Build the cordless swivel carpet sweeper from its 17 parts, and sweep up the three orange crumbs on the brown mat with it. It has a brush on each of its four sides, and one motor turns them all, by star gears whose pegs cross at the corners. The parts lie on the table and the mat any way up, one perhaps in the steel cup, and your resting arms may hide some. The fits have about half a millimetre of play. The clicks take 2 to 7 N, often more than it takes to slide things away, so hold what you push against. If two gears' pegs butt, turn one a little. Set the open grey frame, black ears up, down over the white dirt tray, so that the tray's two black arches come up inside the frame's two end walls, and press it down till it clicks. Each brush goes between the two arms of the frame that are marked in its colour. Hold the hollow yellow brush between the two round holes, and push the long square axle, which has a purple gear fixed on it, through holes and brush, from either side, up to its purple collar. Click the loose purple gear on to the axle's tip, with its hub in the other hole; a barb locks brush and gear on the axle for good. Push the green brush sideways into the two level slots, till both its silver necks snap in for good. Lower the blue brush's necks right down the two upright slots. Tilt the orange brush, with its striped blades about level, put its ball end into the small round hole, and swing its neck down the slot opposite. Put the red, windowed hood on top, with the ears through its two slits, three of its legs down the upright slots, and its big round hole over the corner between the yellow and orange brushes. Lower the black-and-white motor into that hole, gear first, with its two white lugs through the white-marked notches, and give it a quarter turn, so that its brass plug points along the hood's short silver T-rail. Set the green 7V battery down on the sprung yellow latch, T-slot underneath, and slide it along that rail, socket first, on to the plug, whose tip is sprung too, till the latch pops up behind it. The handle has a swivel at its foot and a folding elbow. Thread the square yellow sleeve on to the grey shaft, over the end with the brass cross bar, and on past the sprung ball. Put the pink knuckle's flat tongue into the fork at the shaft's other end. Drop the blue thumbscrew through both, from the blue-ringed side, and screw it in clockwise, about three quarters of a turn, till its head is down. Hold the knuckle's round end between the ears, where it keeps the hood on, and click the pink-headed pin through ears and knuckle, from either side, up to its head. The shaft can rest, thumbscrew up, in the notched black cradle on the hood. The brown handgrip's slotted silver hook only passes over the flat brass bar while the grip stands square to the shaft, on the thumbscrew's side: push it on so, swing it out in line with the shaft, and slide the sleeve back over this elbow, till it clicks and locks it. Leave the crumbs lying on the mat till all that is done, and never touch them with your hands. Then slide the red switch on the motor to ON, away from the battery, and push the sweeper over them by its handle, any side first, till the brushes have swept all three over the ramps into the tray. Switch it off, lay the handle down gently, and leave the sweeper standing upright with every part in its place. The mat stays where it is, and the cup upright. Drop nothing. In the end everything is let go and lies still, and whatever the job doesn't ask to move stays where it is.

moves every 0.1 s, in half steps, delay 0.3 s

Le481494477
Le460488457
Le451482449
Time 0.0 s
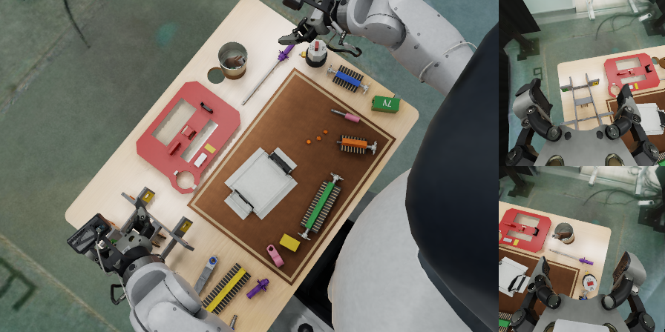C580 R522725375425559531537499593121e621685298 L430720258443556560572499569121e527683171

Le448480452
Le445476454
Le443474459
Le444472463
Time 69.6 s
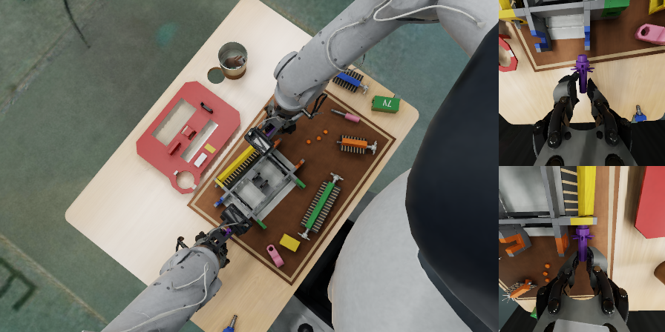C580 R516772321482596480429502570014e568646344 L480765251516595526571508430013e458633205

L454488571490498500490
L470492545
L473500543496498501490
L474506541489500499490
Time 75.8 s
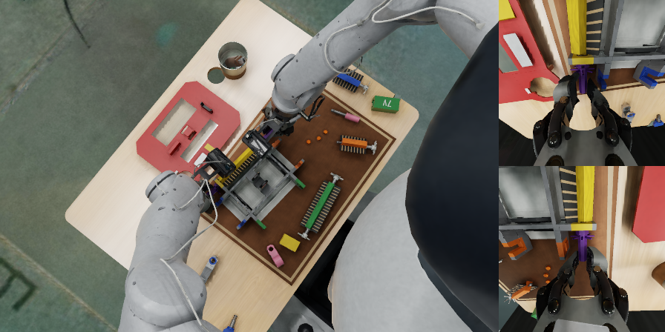C580 R515772320482596480429501570014e567646343 L472773277517598512572496431013e472646225

R512506511 L491502492
R510504510 L492502493
R510504510 L492502493
R510504510 L492500493
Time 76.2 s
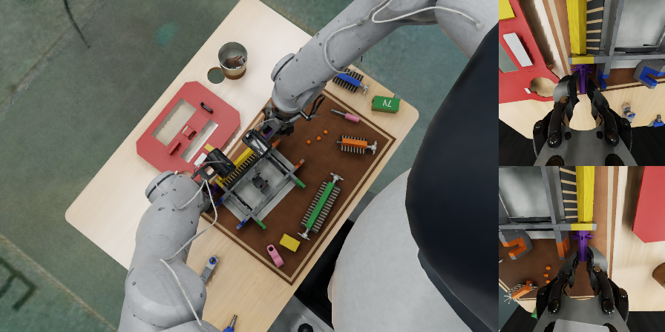C580 R515772320482596480429502570014e567646343 L472773277517598513572496431013e472646225

R510504510 L492500493
R510504510 L492502493
R510504510 L492502493
R509504511 L492502493
R508504509 L492502493
R508504509 L492502493
R508504509 L492502493
R508504509 L492502493
R508504509 L492500493
R508504509 L492500493
R505502503 L497500497
R503500500500500500490 L500500500
R500500497 L503500500500500500490
R500500500500500500517 L501500502502500499518
R500500500500500500517 L501500502502500499518
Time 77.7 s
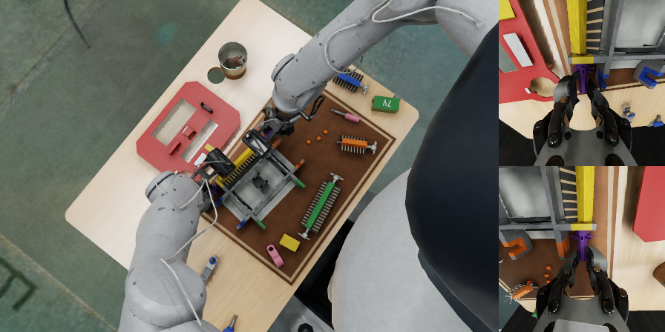C580 R515772320482596480429502571014e567646343 L472773277517598512572496431013e472646225

R499500498500500500514 L503500500500500500515
L507498502
R497500497 L507498505
R496500495 L505498506
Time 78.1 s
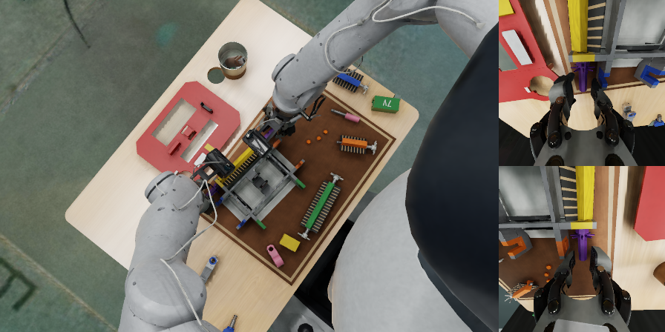C580 R516772320483596480430502571028e567646344 L472773277516598512572496431028e472646225

R498500494 L505498506
R498500494 L507498505
R498500494 L507498505
R498498494 L507498505
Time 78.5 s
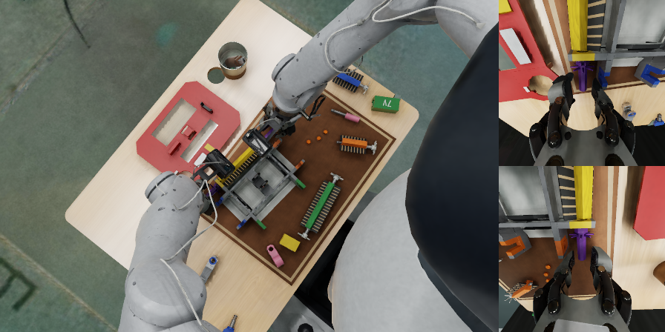C580 R516772321483597481430501571029e567646344 L471773277516598512572496431030e472646225

R498498494 L507498505
R496498495 L505498503
R496498495 L504498505
R496498495 L503498503
R496500495
R496498495
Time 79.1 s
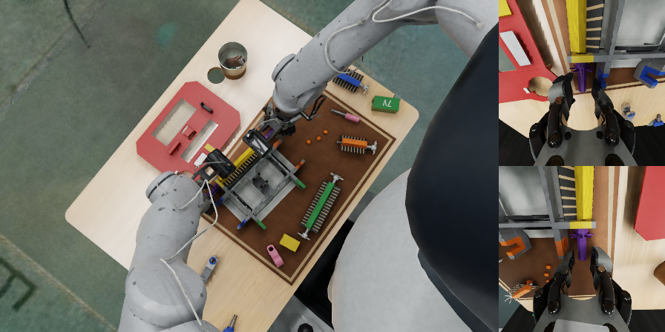C580 R516772321483597481430502571029e567646344 L472773277517598512572496431030e472646225

R496498495
R498498494
R498498494
R496498495
R496498495
R503472503
R508444509
R505426509498498501500
R504422502497498500500
R502444496
R511472473495496497500
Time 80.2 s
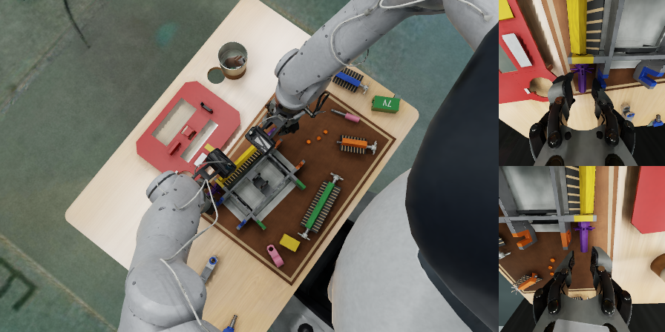C580 R518766321483597480429502571029e569641347 L472773277517598512572496431030e472646225

R527490445491492492500
R525494441491490492500
R523496440491490492500
R528500433491490489500
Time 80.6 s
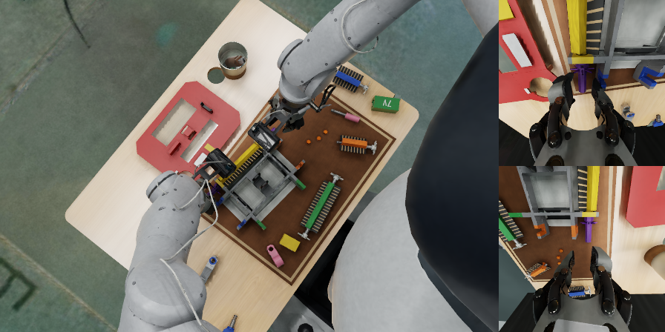C580 R520757319486597478428506569029e572635350 L472773277517598512572496431030e472646225

R533502427490488488500
R520502448492490493500
R521502450492492493500 L496482495
R529502438490490490500 L494466492
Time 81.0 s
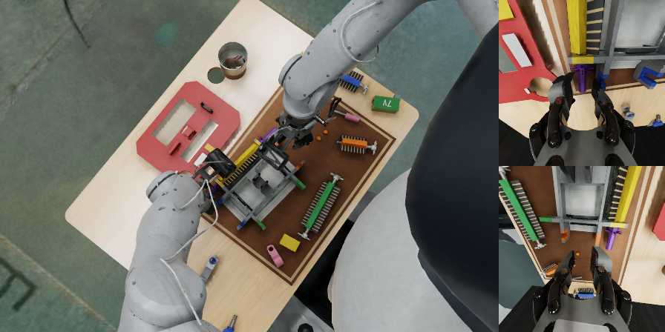C580 R526757307495596472425515564029e570635349 L472773277517598512572496431030e472645225

R535502423488488489500e471508483 L488456492
R521500450492492493500e476502486 L493472495
R519500451494492492500 L502480506503500497500
R526500443492490491500 L513478513505500496500
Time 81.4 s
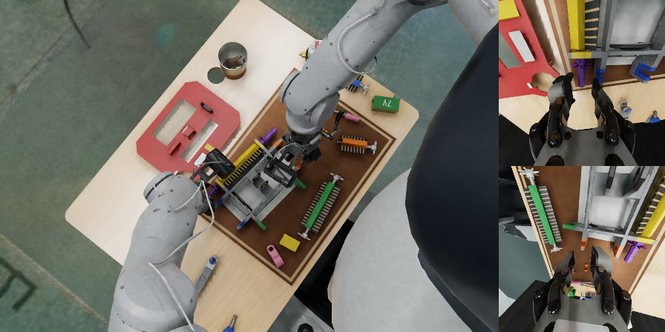C580 R531758297503594467422523559029e567637347 L472769276517598512572496431030e470642224

R533502427490488490500 L515474516506500495500
R533516429490490490500 L529484533509500492500
R534528434491492492500 L543494547512500490500
R530532445492494493500 L548498546512500490500
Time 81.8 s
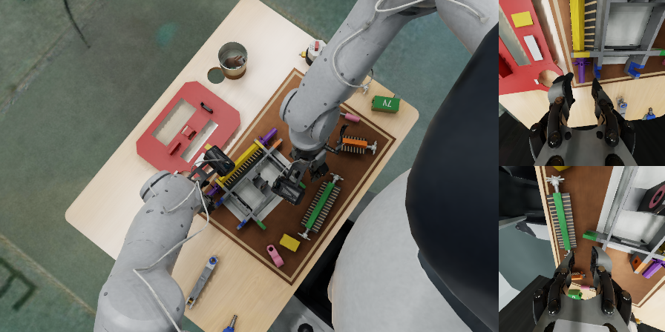C580 R537758287511592463421531553029e563639344 L473764278519597515572497431030e467638223

R516518466495496497500 L548502546511500488500
R504504486 L549504551511500488500
R498498494 L552504551512500490500
R498498494 L533504528508502494500
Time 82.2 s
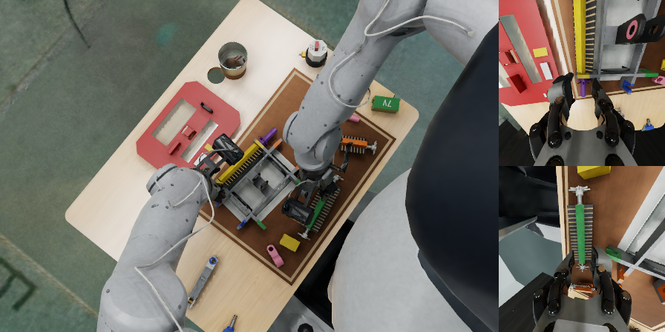C580 R543763276518589459421538548029e560645340 L480762287525594523572498431030e468638224

R498498494 L526510523506502495500
R498498494 L526516525506500495500
R497498497 L532516523505500493500
L520520512
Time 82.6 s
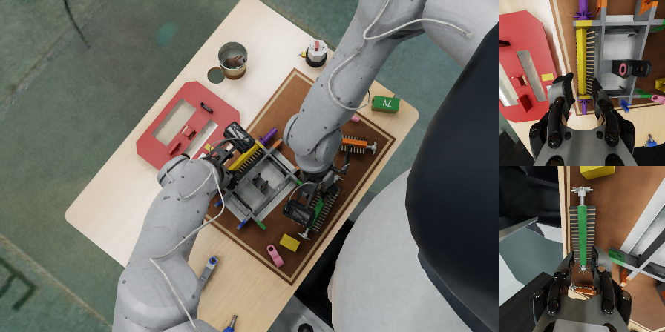C580 R543764276519589459421538547029e560646339 L488762295531590530572499431030e472642227

L509524505
L508524501502500499500
L507522497
L505520493
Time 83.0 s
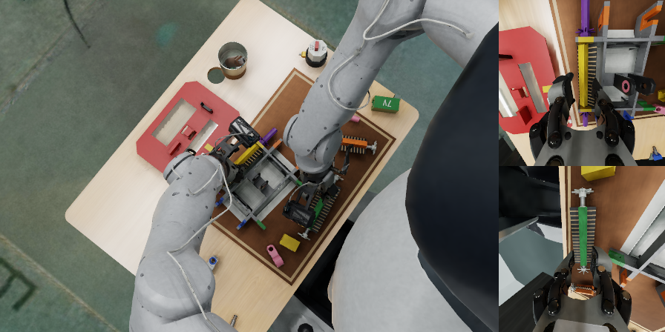C580 R543763275519589459420538547029e560646339 L492765299533588533572499431030e476647229

L505518493
L506518495
L508518494
L506512495
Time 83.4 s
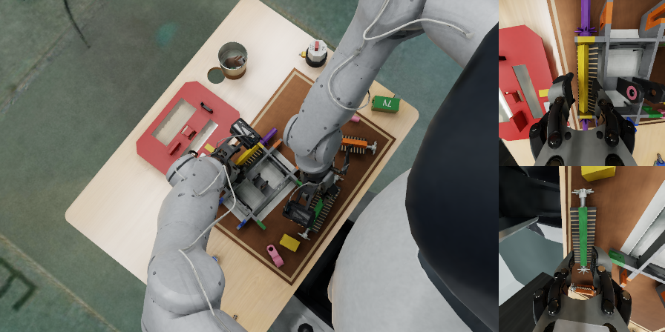C580 R543763275519589459420538547029e560646339 L493769300534588534573499431030e479650229

L503506495
L502504496
L502504496
L502504496
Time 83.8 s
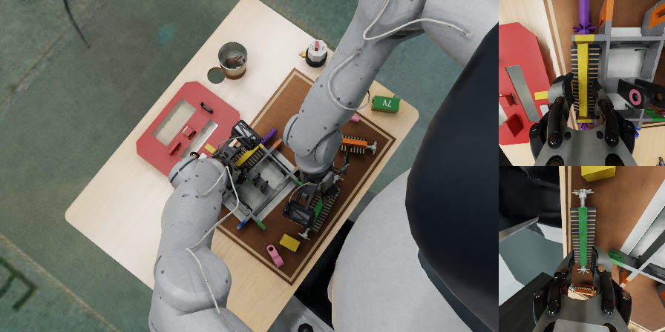C580 R543763275519589458420538547029e560646339 L493771299534588534573499431030e480652229

L503504495
L505502496
L505502496
L500502497
